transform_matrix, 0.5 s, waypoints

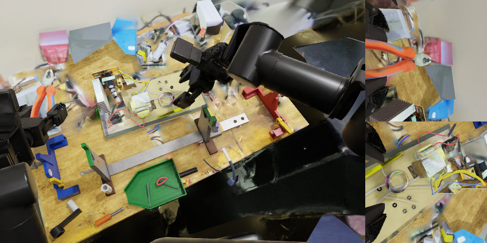R 582 -50 88, 23 50 -83, 91 -41 1, 67. L 565 325 172, 81 -6 -58, -11 -99 -5, 55. Camera 157 24 823, 40 -9 -91, -21 -98 0
right matrix: 0.336 0.913 0.232 0.582 0.763 -0.408 0.502 -0.050 0.553 0.008 -0.833 0.088; gripper: 0.067
left matrix: 0.571 -0.111 0.814 0.565 -0.109 -0.992 -0.059 0.325 0.814 -0.055 -0.579 0.172; gripper: 0.055

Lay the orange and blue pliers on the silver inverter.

right matrix: 0.343 0.912 0.224 0.581 0.764 -0.410 0.498 -0.052 0.546 0.000 -0.838 0.085; gripper: 0.066
left matrix: 0.574 0.140 0.807 0.600 0.071 -0.990 0.122 0.387 0.816 -0.013 -0.579 0.133; gripper: 0.015
